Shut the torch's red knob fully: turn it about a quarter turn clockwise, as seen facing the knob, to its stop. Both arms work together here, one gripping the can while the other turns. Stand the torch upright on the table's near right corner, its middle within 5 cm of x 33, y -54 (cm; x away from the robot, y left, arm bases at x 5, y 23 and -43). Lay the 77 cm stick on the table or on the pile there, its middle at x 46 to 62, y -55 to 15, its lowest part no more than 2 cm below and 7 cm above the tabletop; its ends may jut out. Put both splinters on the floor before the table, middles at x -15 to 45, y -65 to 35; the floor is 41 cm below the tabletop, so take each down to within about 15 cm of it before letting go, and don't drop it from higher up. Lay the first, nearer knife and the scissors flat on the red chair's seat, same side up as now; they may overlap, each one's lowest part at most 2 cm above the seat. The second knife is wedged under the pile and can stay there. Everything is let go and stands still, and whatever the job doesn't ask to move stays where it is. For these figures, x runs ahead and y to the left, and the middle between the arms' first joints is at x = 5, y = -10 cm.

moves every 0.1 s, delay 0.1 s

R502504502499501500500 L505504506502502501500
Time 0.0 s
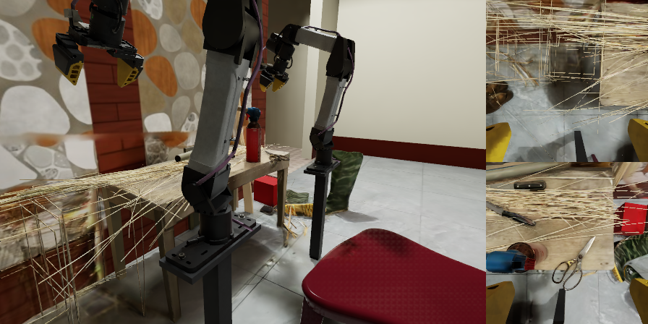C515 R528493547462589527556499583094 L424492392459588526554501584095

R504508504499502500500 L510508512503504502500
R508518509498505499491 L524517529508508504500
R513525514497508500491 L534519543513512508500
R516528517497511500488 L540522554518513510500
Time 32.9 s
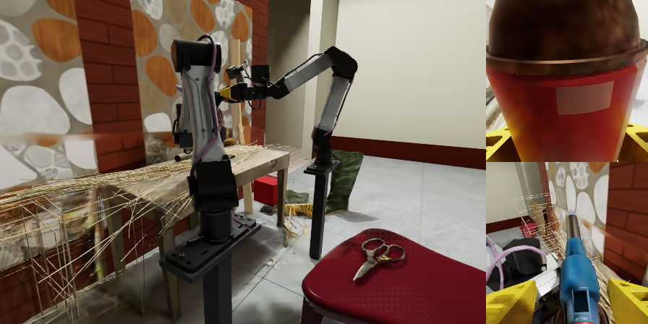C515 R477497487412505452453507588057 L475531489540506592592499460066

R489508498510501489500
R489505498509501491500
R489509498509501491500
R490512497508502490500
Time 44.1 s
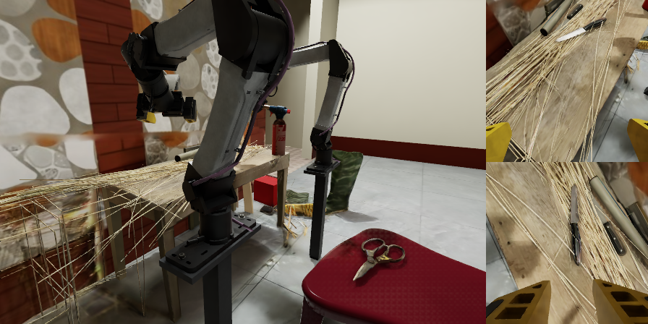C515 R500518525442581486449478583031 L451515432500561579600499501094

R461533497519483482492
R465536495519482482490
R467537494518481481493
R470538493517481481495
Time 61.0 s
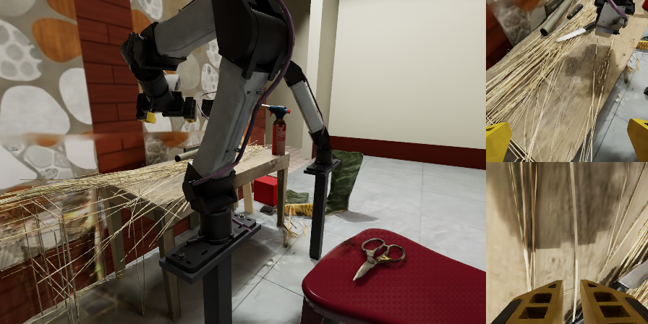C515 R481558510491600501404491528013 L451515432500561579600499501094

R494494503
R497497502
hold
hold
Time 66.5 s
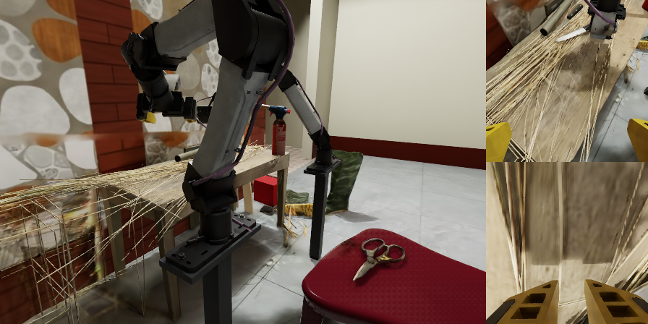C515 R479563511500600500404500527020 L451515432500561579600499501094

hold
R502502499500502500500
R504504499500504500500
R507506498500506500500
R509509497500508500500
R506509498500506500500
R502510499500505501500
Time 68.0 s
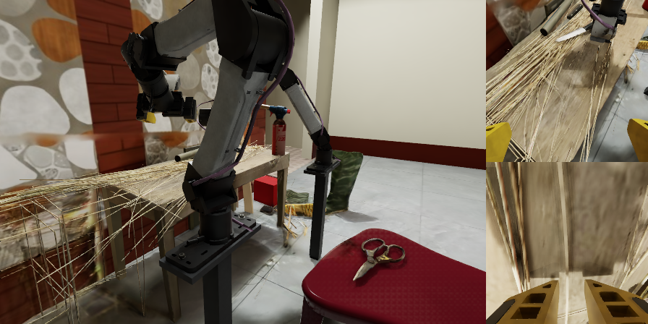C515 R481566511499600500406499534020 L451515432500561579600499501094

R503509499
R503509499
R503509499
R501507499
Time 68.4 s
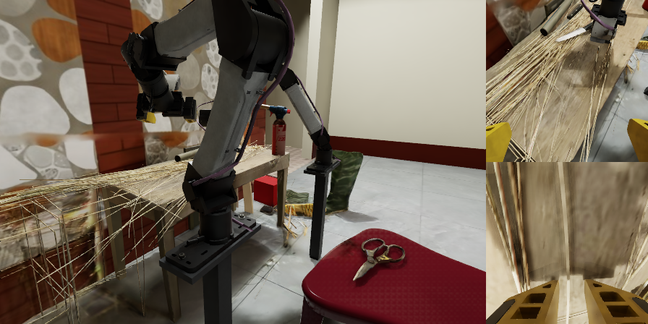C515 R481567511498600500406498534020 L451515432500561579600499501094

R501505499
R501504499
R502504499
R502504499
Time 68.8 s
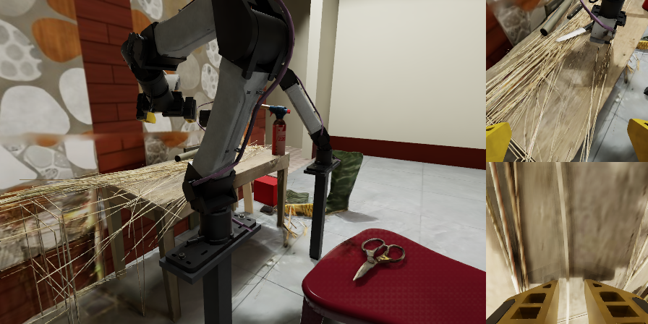C515 R481567511498600500406498535020 L451515432500561579600499501094

R502504499
R501503499
R501502499
hold
hold
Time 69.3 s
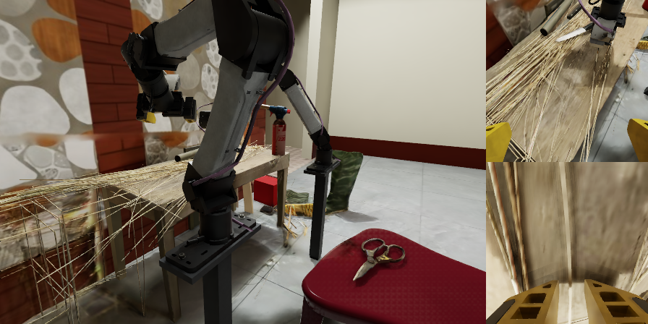C515 R481568510499600500406499535020 L451515432500561579600499501094

hold
R500500500500499499495
R500500500500500499495
R500500500500500500495
R500498500500500500495
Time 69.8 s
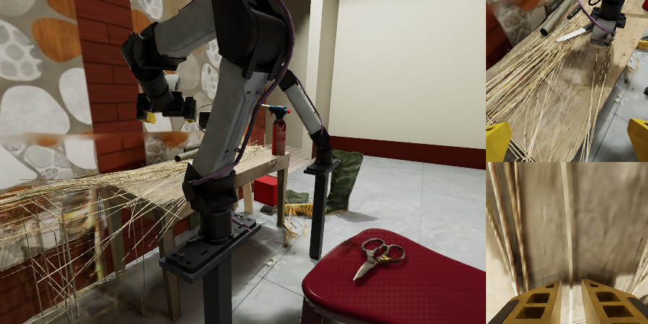C515 R482569510500600500406500535016 L451515432500561579600499501094

R499498500500500500495
R499498500500500500495
R499498500500500500495
R499498500500500501495
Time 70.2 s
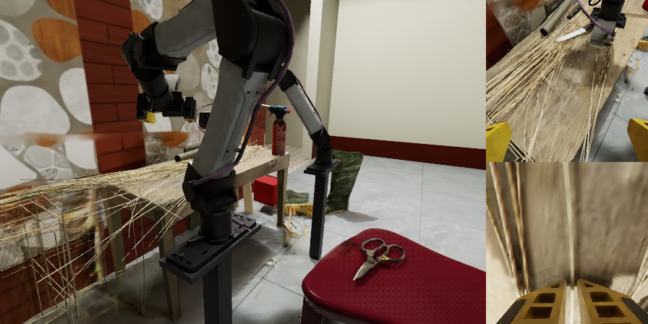C515 R482569510500600500406500534007 L451515432500561579600499501094

R498498500500500501495
R498498500
R498498500
R498498500
R498498500
R499496500500500500508
R499494500
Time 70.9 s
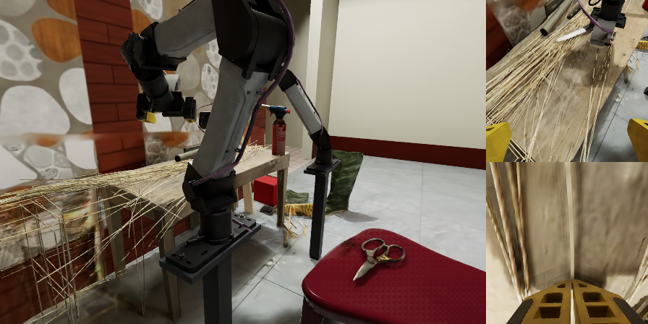C515 R482569510500600500406500534001 L451515432500561579600499501094

R500486500
R502481500
R503471500
R503463500
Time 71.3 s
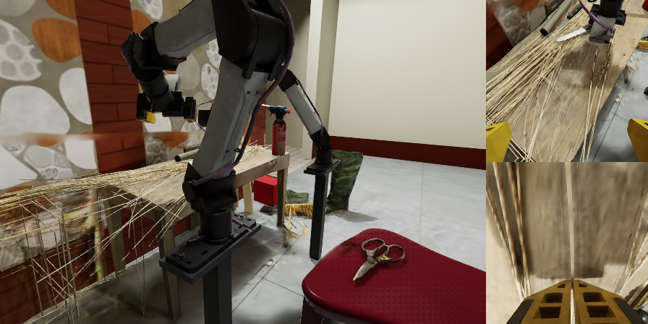C515 R481566510500600500406500534001 L451515432500561579600499501094

R504456500
R505451500
R506457499
R507466499
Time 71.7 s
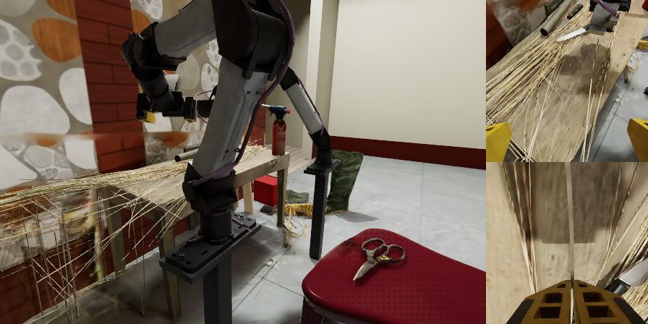C515 R480555510500600500406500534001 L451515432500561579600499501094

R509479499
R508487499
R506490499
R504490500
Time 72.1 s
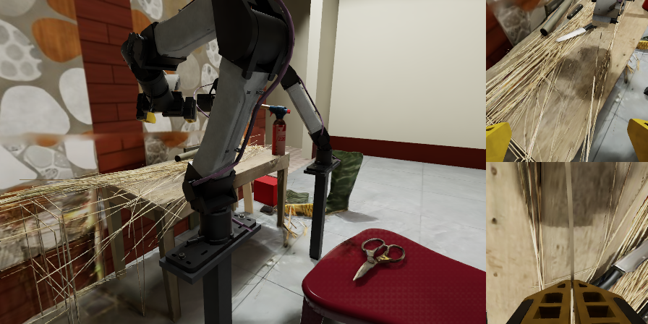C515 R481551510501600500406501534001 L451515432500561579600499501094

R502490500
R501490500
R501491500
R501493500
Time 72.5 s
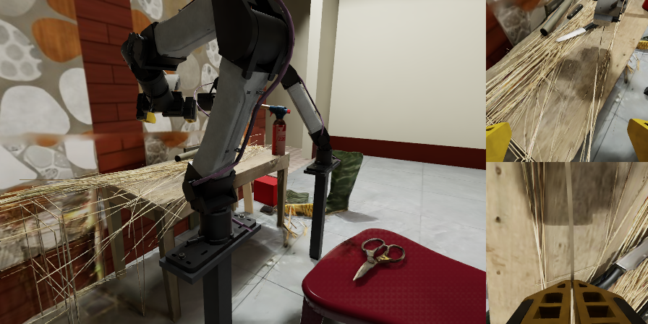C515 R481550510501600500406501534001 L451515432500561579600499501094

R501497500
hold
hold
hold
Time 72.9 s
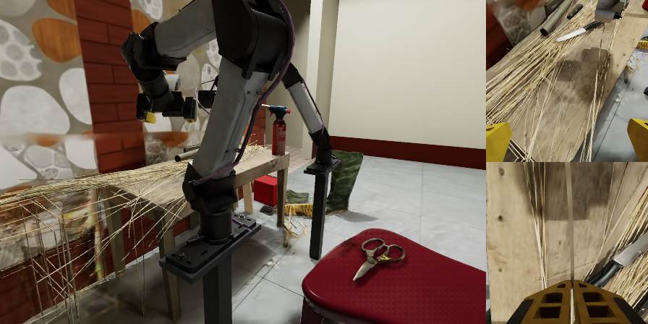C515 R481548510500600500406500534001 L451515432500561579600499501094

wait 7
R499501506
R498501512500502501500
R495500526500504501500
R491499538500507502500
R491499534500506502500
R490503536500506501500
R491508536499505499500
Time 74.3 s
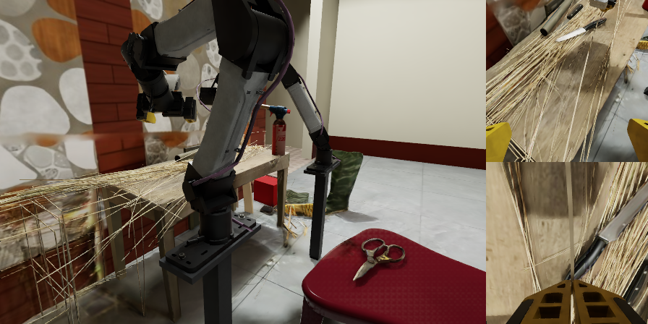C515 R480545520496600501409496542001 L451515432500561579600499501094

R491510530499504498500
R492511536499505498500
R493512539498506498500
R493511532498504499500
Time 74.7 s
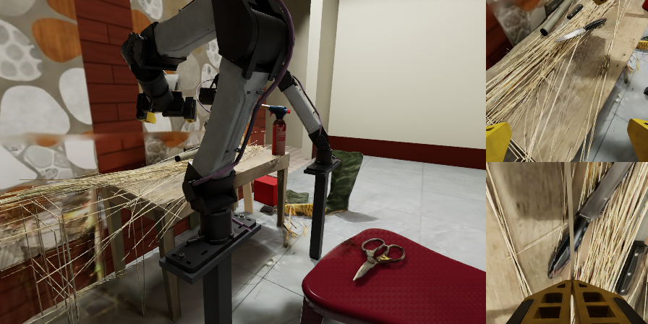C515 R477546530495600501412495547001 L451515432500561579600499501094

R494514535498505499500
R494516535498506499500
R492515529498504499500
R493519533498505499500
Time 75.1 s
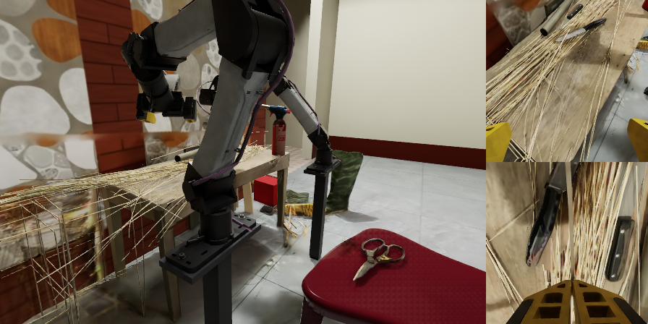C515 R474547541494600502416494554001 L451515432500561579600499501094

R494521534497506499500
R494519530497505500500
R495521528497505500500
R496521523497504499500
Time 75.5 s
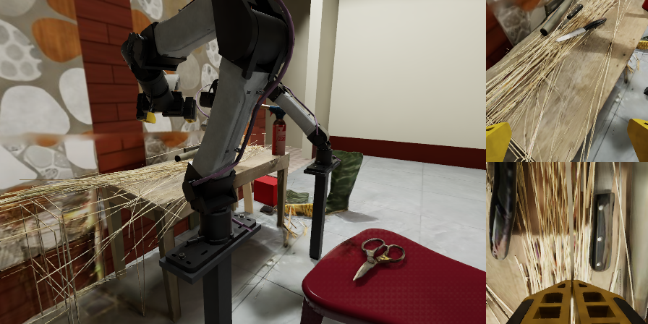C515 R472550551493600503420493559001 L451515432500561579600499501094

R494520520497503500500
R496519517497503499500
R499520512496502499500
R499520508497501499500
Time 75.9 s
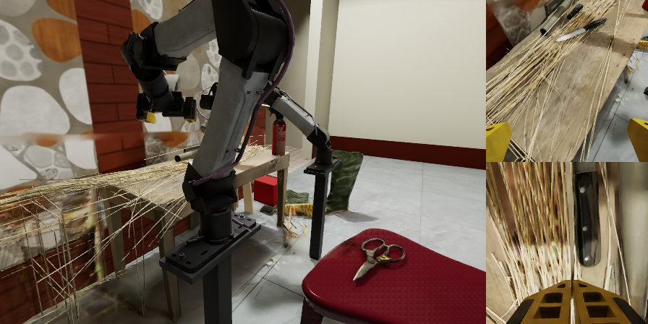C515 R470553558493600504422492562001 L451515432500561579600499501094

R500521506497501499500
R498522505497501499500
R498523505497501499500
R499525505497501499500
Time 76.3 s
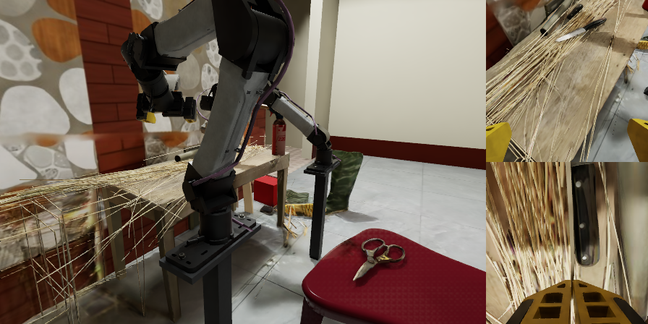C515 R470555559493600503423493563001 L451515432500561579600499501094

R499523505
R499520505497500500519
R499518504497500500519
R499516504498500500512
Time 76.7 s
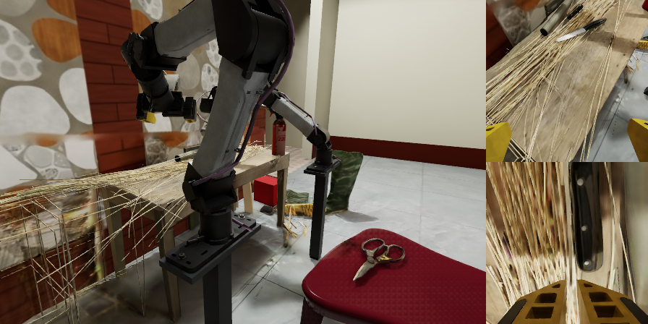C515 R470557559494600503423493563013 L451515432500561579600499501094

R499516504
R500516503
R500515503
R500514502
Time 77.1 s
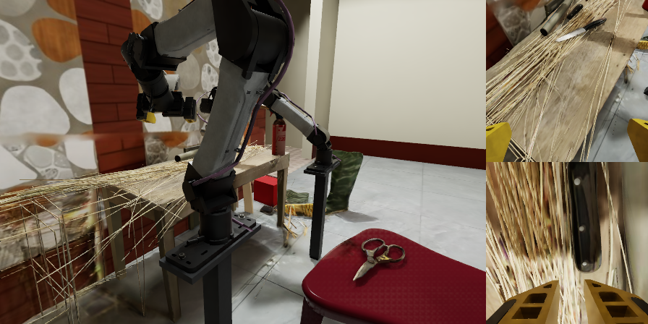C515 R470558559493600503423493563019 L451515432500561579600499501094

R501512501
R500507500
hold
R499498500
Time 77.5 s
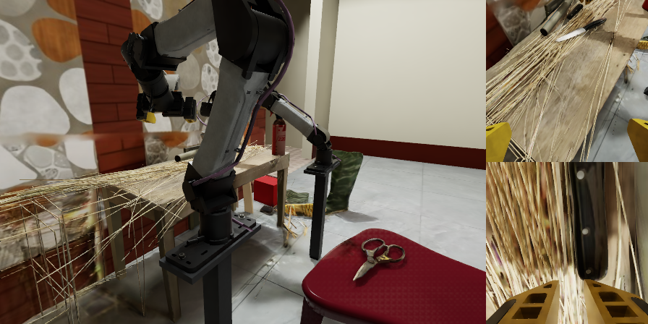C515 R470562560494600501423495564019 L451515432500561579600499501094

R499498500
R500498500
R500498500
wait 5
R500495500
R500491500500500502500
R500482499501501503500
R500472498502501505500
R500462485503504507507
R500453472503507509507
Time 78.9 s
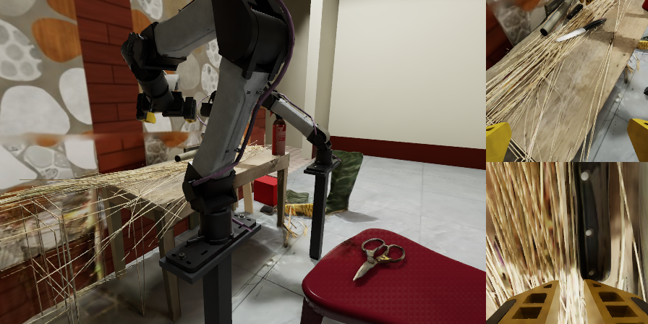C515 R471561559494600500423495564021 L451515432500561579600499501094

R500452455502513510513
R496456441502516511510
R497470438501517510511
R499480444501517509506
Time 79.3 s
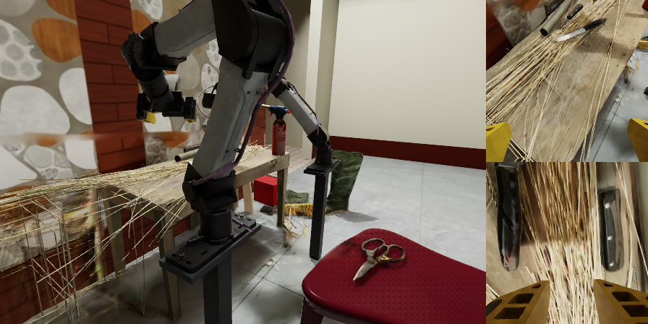C515 R474551545490599502429492570036 L451515432500561579600499501094

R500488459501516508500
R499492469501515507500
R495497481502512505500
R492501488502509504500
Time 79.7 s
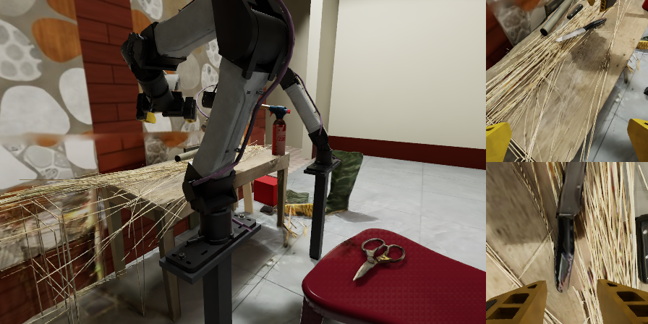C515 R477551529489599501437492578040 L451515432500561579600499501094

R490506496502506501500
R490512501502504499500
R491514503501503497500
R491513503501502497500
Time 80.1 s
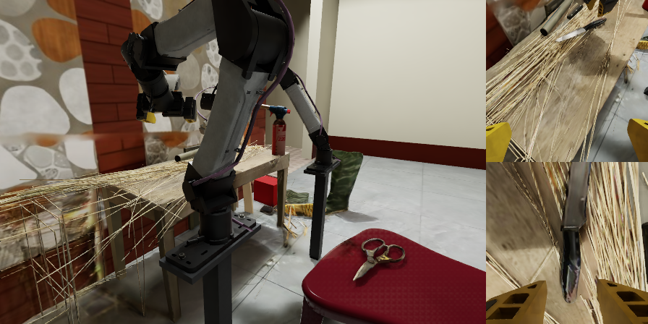C515 R475553527489599501441493581040 L451515432500561579600499501094

R493505502502502499500
R494498502503502501500
R495496502503502501500
R496496502503501501500
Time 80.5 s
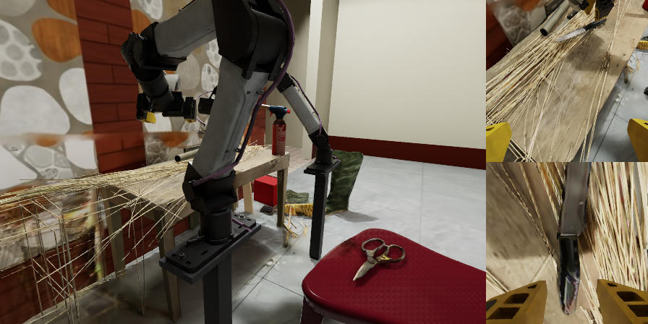C515 R474557527491600500442495581040 L451515432500561579600499501094

R496496502503501501500
R495496502
R495496501
R497498500
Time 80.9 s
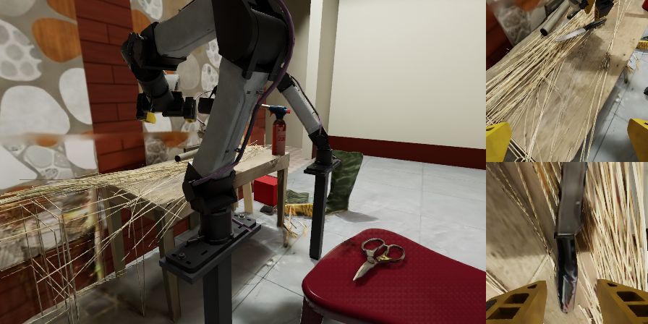C515 R474556528491600501442493581040 L451515432500561579600499501094

hold
hold
hold
hold
